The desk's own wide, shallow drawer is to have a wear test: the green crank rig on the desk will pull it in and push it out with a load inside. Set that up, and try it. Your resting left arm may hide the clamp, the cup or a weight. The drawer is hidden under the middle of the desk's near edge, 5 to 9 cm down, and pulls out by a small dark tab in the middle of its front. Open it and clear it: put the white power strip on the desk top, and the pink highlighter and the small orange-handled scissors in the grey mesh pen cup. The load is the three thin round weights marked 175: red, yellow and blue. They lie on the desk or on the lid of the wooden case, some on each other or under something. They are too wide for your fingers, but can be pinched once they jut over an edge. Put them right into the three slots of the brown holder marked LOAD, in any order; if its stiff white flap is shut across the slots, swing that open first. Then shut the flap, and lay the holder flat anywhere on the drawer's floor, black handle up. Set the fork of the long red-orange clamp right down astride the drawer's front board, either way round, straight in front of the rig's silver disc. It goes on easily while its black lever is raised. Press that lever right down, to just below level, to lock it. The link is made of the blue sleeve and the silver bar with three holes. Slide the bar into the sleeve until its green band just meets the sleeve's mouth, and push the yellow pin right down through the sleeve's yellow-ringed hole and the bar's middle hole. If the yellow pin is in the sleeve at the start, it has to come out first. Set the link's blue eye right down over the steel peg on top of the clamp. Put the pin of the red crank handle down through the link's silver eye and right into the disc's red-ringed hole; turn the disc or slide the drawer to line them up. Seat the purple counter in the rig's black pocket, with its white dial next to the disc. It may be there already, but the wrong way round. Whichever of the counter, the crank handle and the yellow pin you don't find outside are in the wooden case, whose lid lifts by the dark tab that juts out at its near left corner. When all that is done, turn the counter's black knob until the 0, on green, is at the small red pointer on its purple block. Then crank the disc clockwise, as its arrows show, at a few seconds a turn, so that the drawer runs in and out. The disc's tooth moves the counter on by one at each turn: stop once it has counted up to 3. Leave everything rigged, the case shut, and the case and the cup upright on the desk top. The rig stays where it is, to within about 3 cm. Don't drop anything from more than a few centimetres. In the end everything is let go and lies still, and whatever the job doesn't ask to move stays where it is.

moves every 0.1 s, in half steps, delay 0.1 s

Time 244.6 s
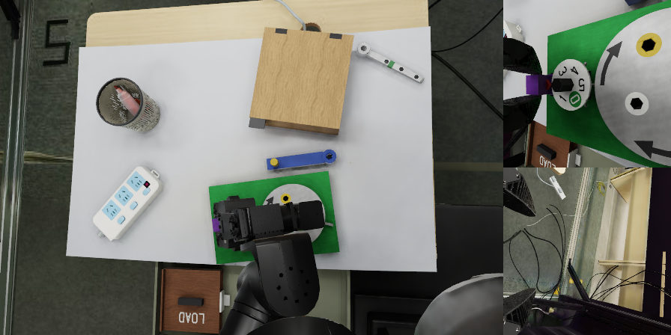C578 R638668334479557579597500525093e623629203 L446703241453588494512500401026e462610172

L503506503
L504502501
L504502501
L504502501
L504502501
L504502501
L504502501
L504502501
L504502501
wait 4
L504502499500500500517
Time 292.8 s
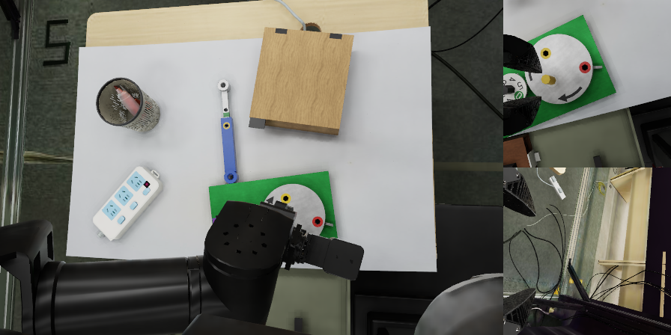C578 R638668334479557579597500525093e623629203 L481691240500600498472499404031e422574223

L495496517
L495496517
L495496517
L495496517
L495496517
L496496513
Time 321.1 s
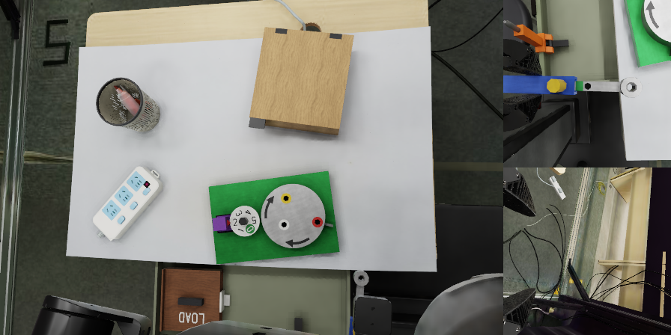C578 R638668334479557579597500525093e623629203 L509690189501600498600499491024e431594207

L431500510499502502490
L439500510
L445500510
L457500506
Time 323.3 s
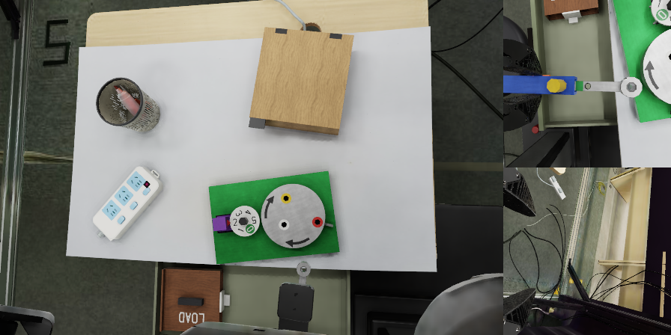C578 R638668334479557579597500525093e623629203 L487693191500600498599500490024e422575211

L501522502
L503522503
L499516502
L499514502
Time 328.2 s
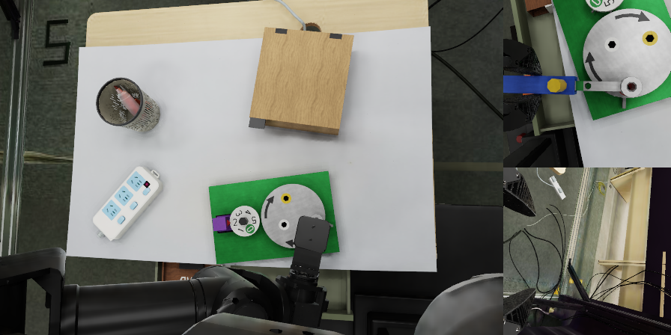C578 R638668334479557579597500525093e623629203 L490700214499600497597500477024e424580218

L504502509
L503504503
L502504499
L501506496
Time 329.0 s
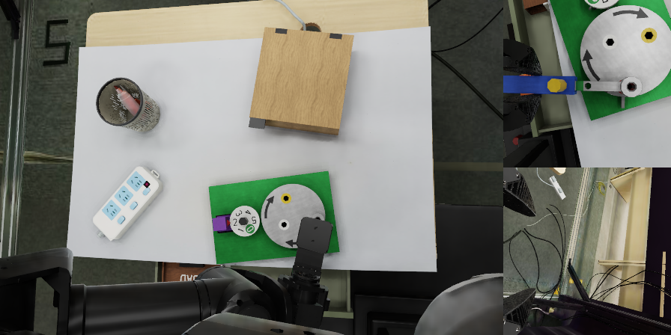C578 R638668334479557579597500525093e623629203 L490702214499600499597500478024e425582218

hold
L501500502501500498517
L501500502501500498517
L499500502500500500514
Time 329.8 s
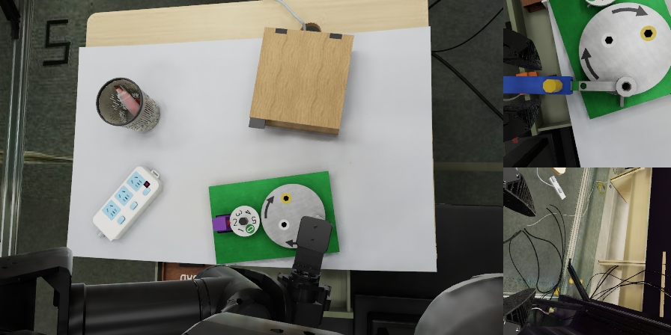C578 R638668334479557579597500525093e623629203 L490702215500600499597499478040e424579218

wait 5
L499452502
L500406506
L499396539513500497500
L496406567526498495500
L489432568526498495508
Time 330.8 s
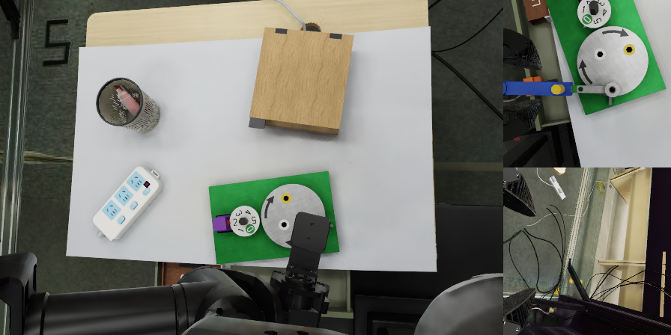C578 R638668334479557579597500525093e623629203 L489683224502599510598500478040e421566216

L488452559522498496508
L485462560522498496506
L492476537513500497500
L487494538513500497500
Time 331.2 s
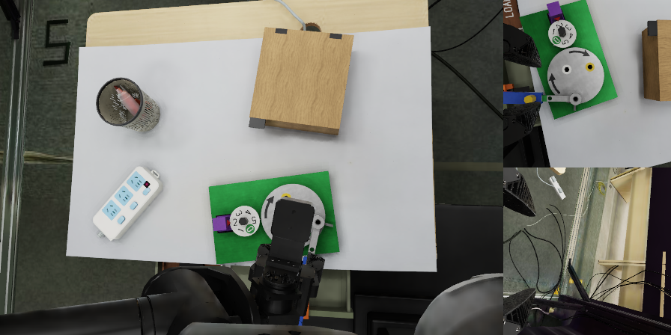C578 R638668334479557579597500525093e623629203 L486677233504597522598501479047e419556215

L484502558520498495500
L471506565524498496500
L470514562524498496500
L469520560521498498500
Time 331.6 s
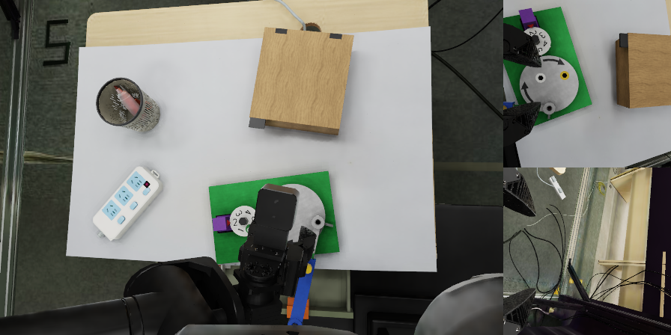C578 R638668334479557579597500525093e623629203 L482677247507592538598500480047e419555214

L471524558522498496500
L483516537513498497500
L482518534513498497500
L482520555520500495500
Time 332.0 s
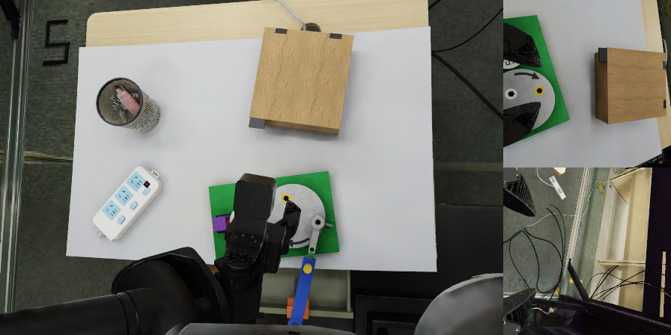C578 R638668334479557579597500525093e623629203 L478680257509586550598500481047e419558214

L473526559522500496500
L483516537513498497500
L483518537513498497500
L483520553520500495500
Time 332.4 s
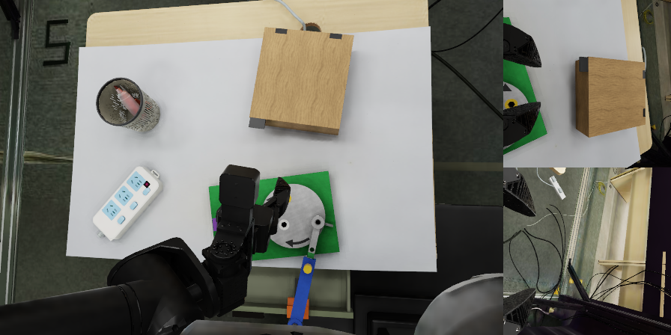C578 R638668334479557579597500525093e623629203 L473684270511577563598500482047e420564216

L476524556519500497500
L483518537513498497500
L489514532511500497500
L491514531511500497500
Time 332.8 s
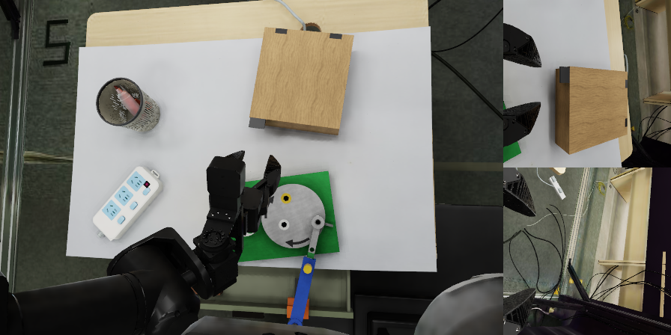C578 R638668334479557579597500525093e623629203 L469687277512571570598500483047e421570217

L490512528511500499500
L496510522509500498500
L495508517507500498500
L498508514
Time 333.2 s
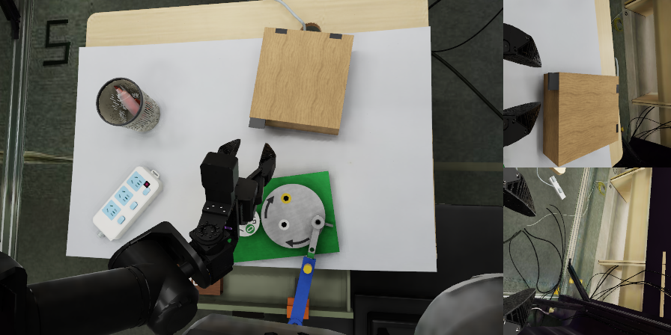C578 R638668334479557579597500525093e623629203 L467689283513566574599500483047e422574218

L497506510504500499500
L499504510
L500506508502500499500
L500506508502500499500
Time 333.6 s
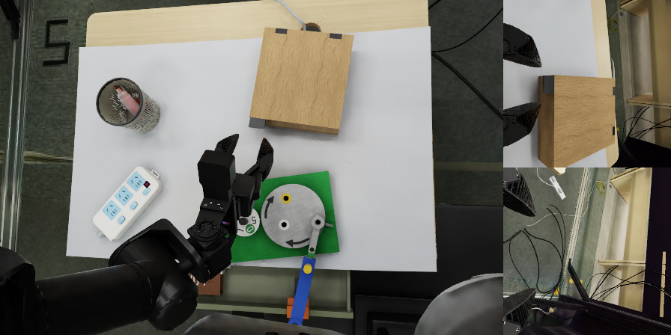C578 R638668334479557579597500525093e623629203 L466690285513564576599501483047e423576219

L502504509504500499500
L502502507
hold
hold
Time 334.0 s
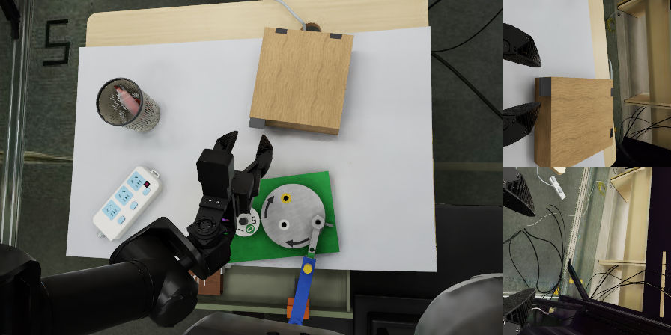C578 R638668334479557579597500525093e623629203 L465690287513562577599501483047e423578219

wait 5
L504518507501498498500
L506532516
L508532517
L503518511
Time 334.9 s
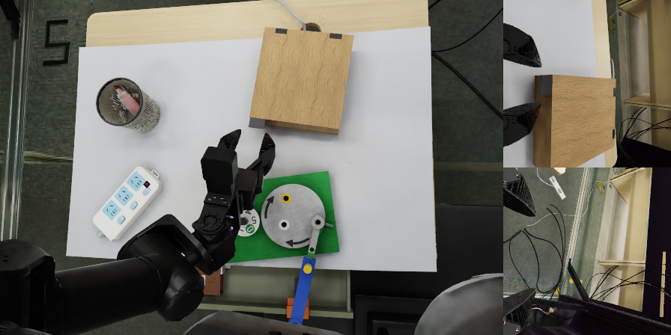C578 R638668334479557579597500525093e623629203 L467696289513562577599500484047e425582220

L503512513
L502512515
L501510517
L501506511
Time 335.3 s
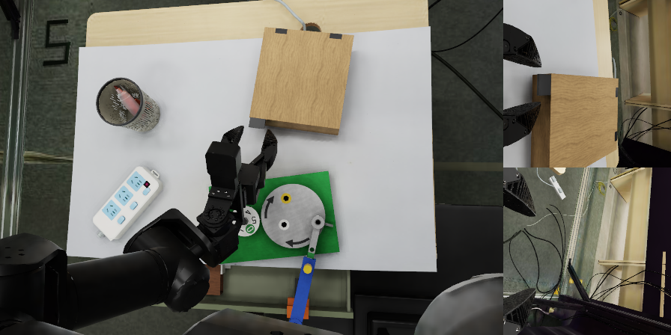C578 R638668334479557579597500525093e623629203 L467698291513562577599500484047e426584221

L502506509
L502506509
L501506511
L501506511
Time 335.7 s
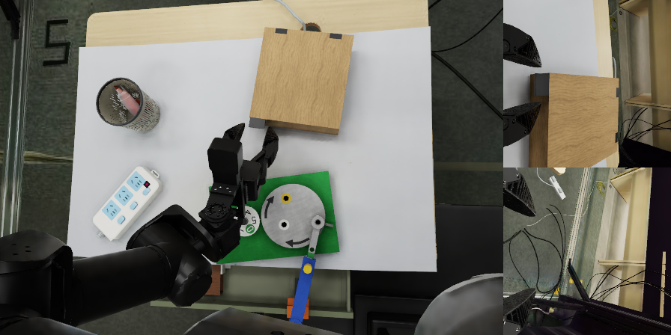C578 R638668334479557579597500525093e623629203 L467699292513562577599500484047e426586222

L501506511
L502504509
L501502504502500501470
L499500502500500500470
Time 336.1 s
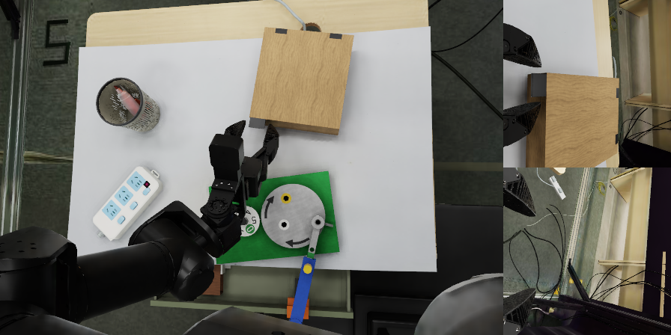C578 R638668334479557579597500525093e623629203 L467700294513562578599500484041e427587222

L500500500500500500478
L498500499500500500487
L498500499500500500487
L498500499500500500487
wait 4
L499476502
L501454504
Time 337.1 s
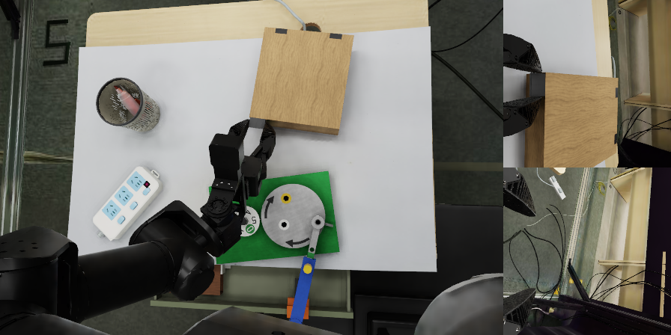C578 R638668334479557579597500525093e623629203 L468699294513562577599499484032e426585222

L501432511
L501424517
L504412528
L506406539
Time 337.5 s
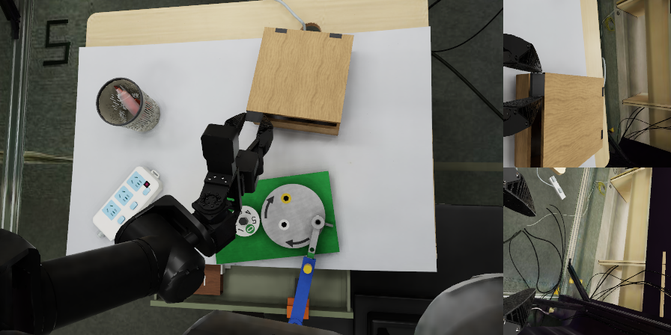C578 R638668334479557579597500525093e623629203 L468685296513563577599500484032e422574220

L508404552
L510404561
L513406572
L515410581
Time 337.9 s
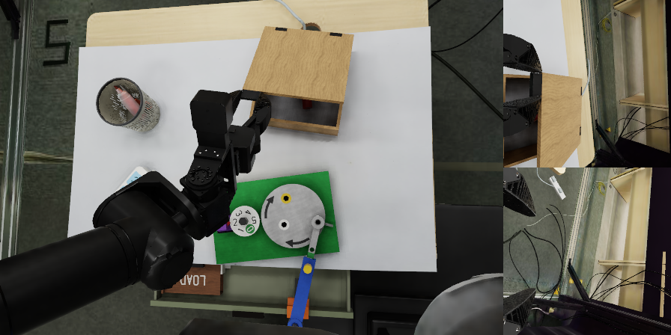C578 R638668334479557579597500525093e623629203 L469670304512564576599500484032e420564219

L516416590506500502490
L517422594
L516434592498502499490
L516450583489502501490
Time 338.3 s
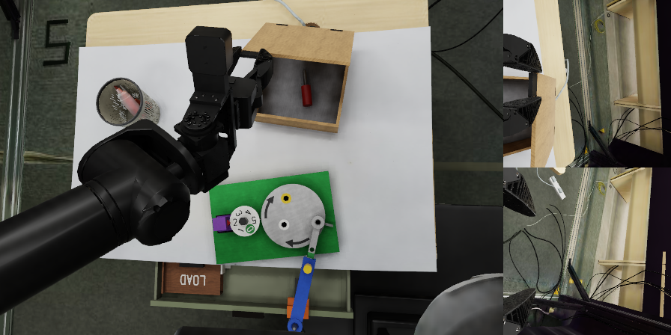C578 R638668334479557579597500525093e623629203 L471658320512566574599500484032e420561221

L512462568493500502490
L511470565484500504490
L512478568469500506490
L511480572467502505490
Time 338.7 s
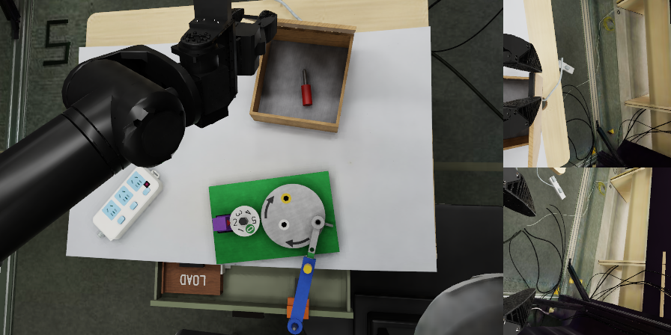C578 R638668334479557579597500525093e623629203 L474652334510579560599500484032e423566232

L510486567472502504490
L505494541484500504490
L504498537487500503490
L505500535482500503490
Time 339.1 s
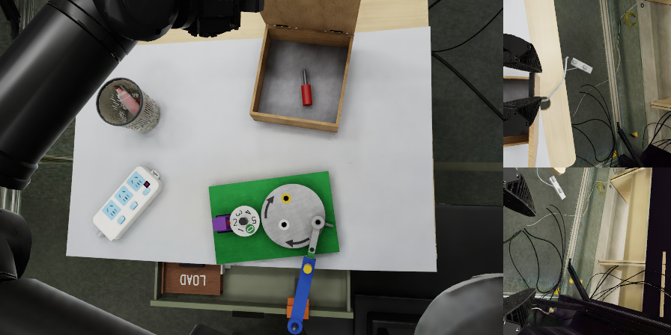C578 R638668334479557579597500525093e623629203 L475651341509586549599499483032e428571245

L504500537482498505490
L502502521489500503490
L501502517491500502490
L501504517491500504490
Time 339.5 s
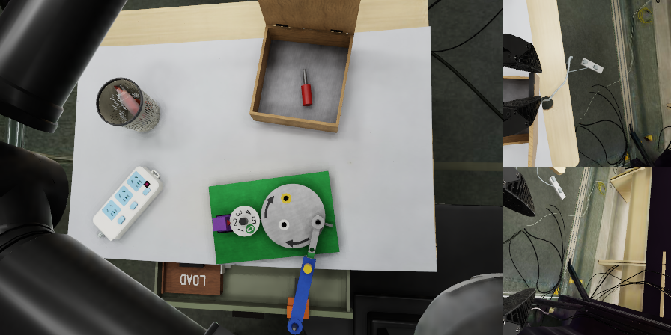C578 R638668334479557579597500525093e623629203 L476651347507591540599499484032e435572256

L501504517491500504490
L500504515493500502490
L501504513493500502490
L499504510493500502490
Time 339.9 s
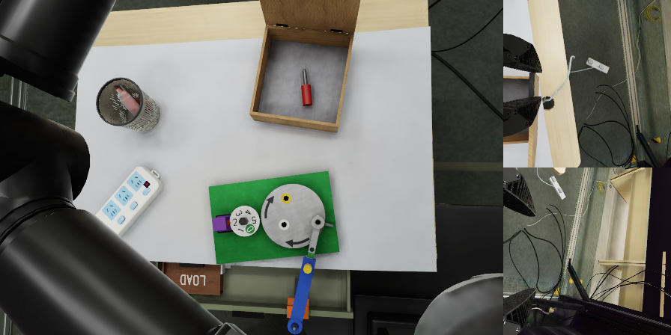C578 R638668334479557579597500525093e623629203 L477651349506593536599499484032e439572261

L499504510493500502490
L499504510493500502490
L498502506
L498502501498500501519
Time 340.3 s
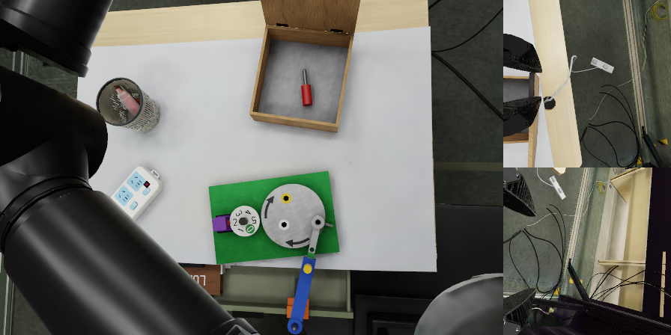C578 R638668334479557579597500525093e623629203 L477651351506595532599499484032e442572265

L498502499499500502519
L498502499499500502515
L502500501500502500506
hold
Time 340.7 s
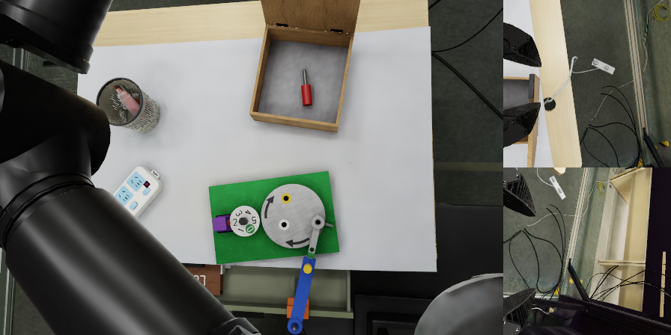C578 R638668334479557579597500525093e623629203 L477652351506595532599499484049e443571265

hold
hold
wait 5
L496464484502502501500
L492426469502506501500
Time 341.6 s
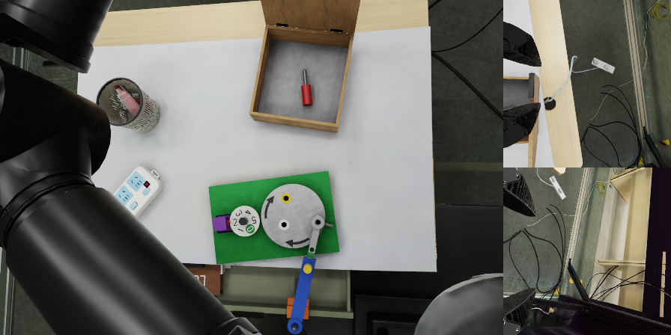C578 R638668334479557579597500525093e623629203 L477650350506595531599500483049e441570263

L483438464508520502500
L479472463513530504500
L479496448513536506500
L479502442511536505500
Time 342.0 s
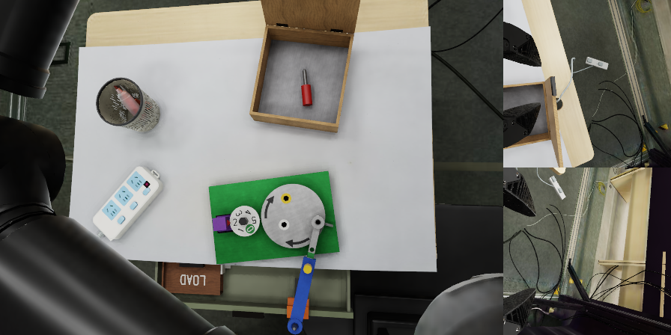C578 R638668334479557579597500525093e623629203 L473642342510592537593504464049e433566254

L479502442511536505496
L479502442513536506500
L481506441512536503495
L482510439509536505500
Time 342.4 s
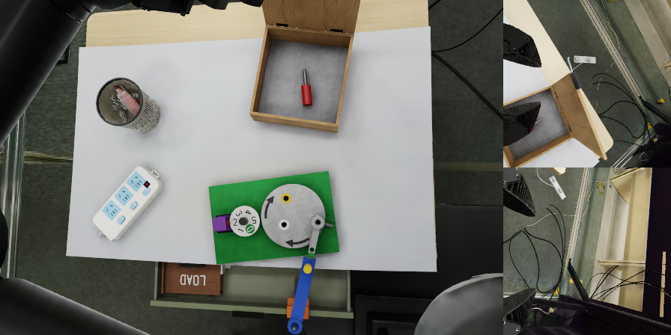C578 R638668334479557579597500525093e623629203 L469642331519589542578512439045e424562237

L485514444511536505500
L490518445511536505500
L490526445509534505500
L495528451509534505500
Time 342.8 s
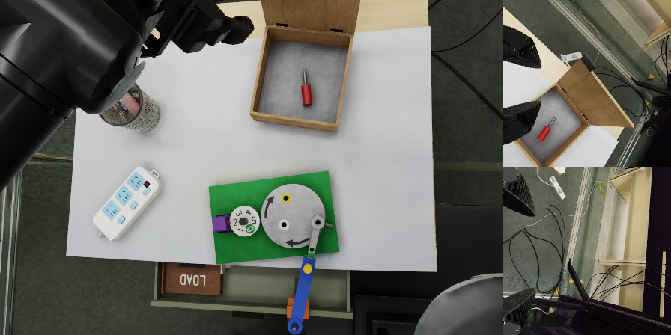C578 R638668334479557579597500525093e623629203 L468644323527585545561521424044e421558225

L497530458506532510500
L500530463504532516500
L506526471505532520500
L506528473504530522500
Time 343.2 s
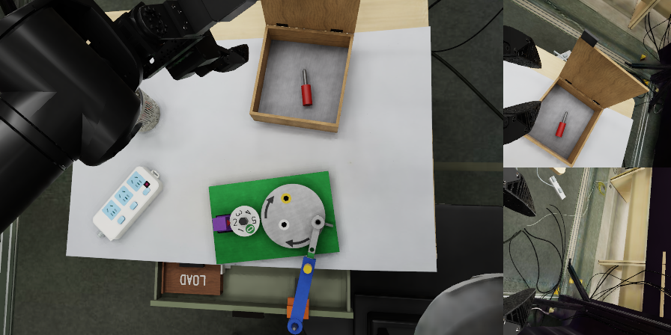C578 R638668334479557579597500525093e623629203 L467649317527586543538531413044e420556219

L513528477504530522495
L515532477504530522495
L522534481505530520500
L522536481505530520500
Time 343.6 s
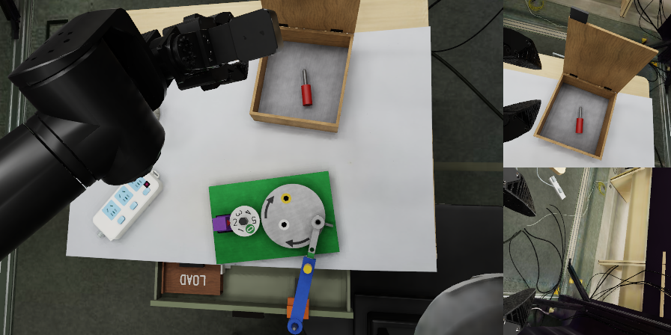C578 R638668334479557579597500525093e623629203 L469655314521588542512540409040e420558221

L523538484504530522500
L525540484504530522500
L529542485504530522500
L527542485504530522500
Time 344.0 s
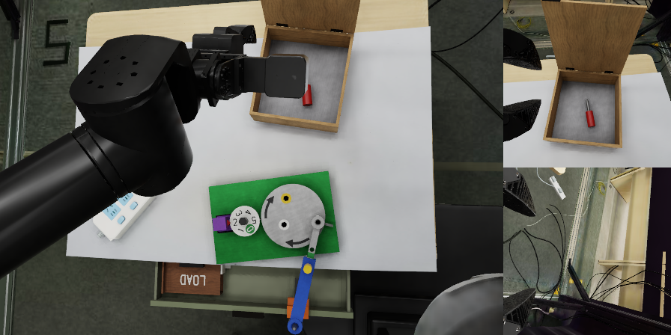C578 R638668334479557579597500525093e623629203 L472662313514589543485544412039e421562224

L527542485502530521500
L525542486502530521500
L524544488504530522500
L521544485504530522500
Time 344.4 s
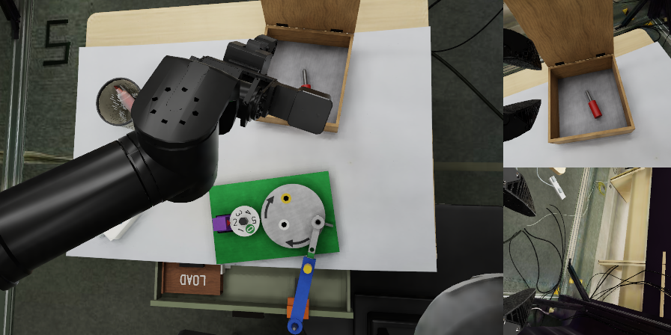C578 R638668334479557579597500525093e623629203 L477669312508589544458543420039e422568228

L523544484502530521500
L520544487504530522500
L522544488504530522500
L519544485504528524500
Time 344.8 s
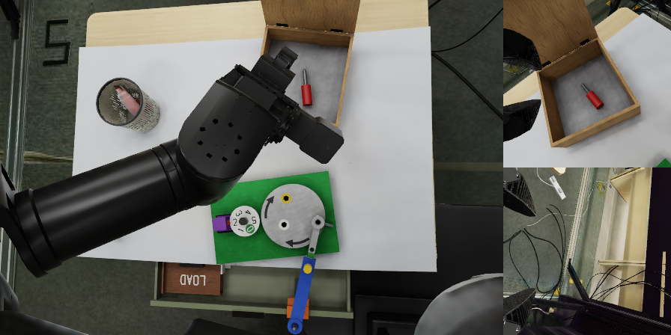C578 R638668334479557579597500525093e623629203 L481677310503588547434537434039e425574232

L520544487504528522500
L520544487502530521500
L518544488504530524500
L519542491506530524500
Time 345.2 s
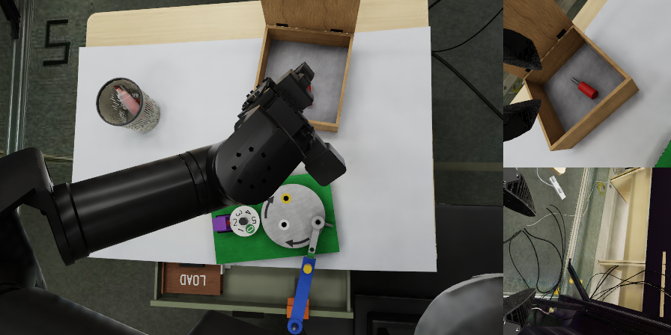C578 R638668334479557579597500525093e623629203 L485684310499586551416527453039e428581236

L520544487504530522495
L518542486504530522495
L516540488504526522500
L515534490503522519500
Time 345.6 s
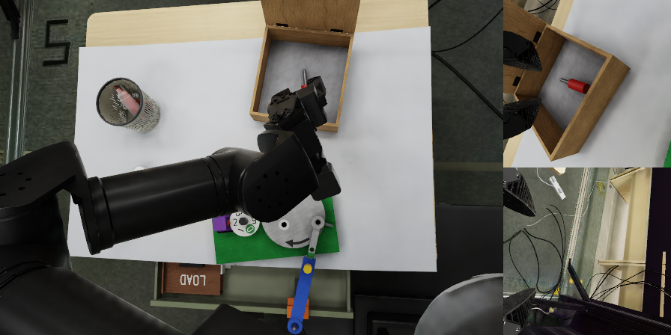C578 R638668334479557579597500525093e623629203 L489691308496583556405514473035e431586239

L513528491502518515500
L505516495500510508500
L503514497500508506500
L502512499502508507500
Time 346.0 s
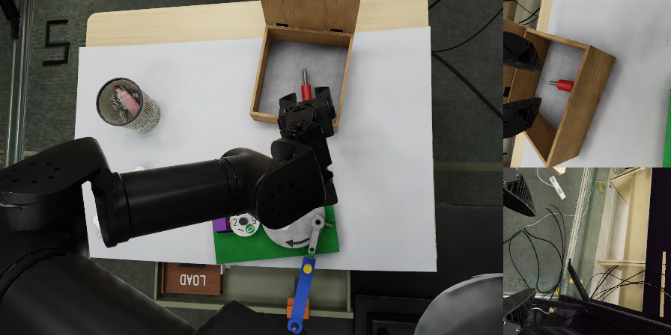C578 R638668334479557579597500525093e623629203 L491695308495582557402507482035e434589241

L504514495500508506500
L504514495500508506500
L505512497502508507500
L505512495500508506500
